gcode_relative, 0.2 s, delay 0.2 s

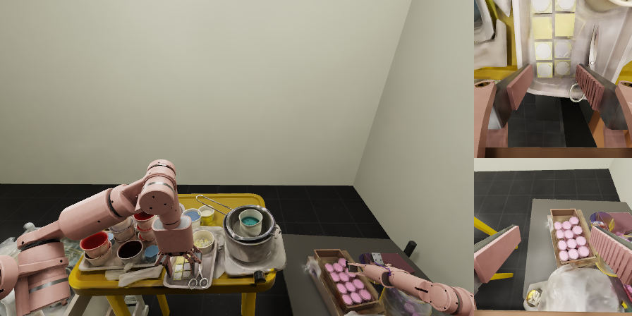R 564 -439 -129, 72 3 -69, 1 -100 -4, 81. L 434 152 27, 1 0 -100, 7 -100 0, 55. Base. Camera 53 -1 610, 87 0 -50, 0 -100 0

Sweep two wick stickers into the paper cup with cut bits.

T2 G91 G1 X0.3 Y-0.7 Z-0.2 A-0.1 B0.0 C0.0 S53.0
